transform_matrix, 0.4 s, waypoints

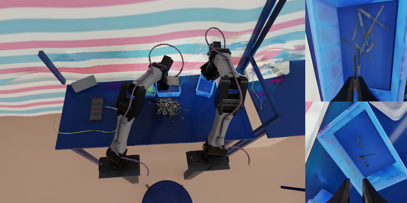R 428 -290 117, 18 -3 -98, -84 -53 -13, 13. L 426 -44 64, 23 -19 -95, -97 4 -25, 4. Camera -172 44 973, 48 -1 -88, -6 -100 -2
right matrix: 0.516 -0.838 0.178 0.428 -0.848 -0.530 -0.034 -0.290 0.123 -0.134 -0.983 0.117; gripper: 0.013
left matrix: -0.089 -0.968 0.235 0.426 -0.981 0.045 -0.187 -0.044 0.170 -0.247 -0.954 0.064; gripper: 0.004

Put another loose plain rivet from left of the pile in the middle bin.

right matrix: 0.542 -0.834 0.103 0.381 -0.839 -0.543 0.019 -0.241 0.040 -0.097 -0.994 0.105
left matrix: -0.103 -0.967 0.233 0.431 -0.980 0.058 -0.191 -0.047 0.171 -0.248 -0.954 0.029; gripper: 0.000
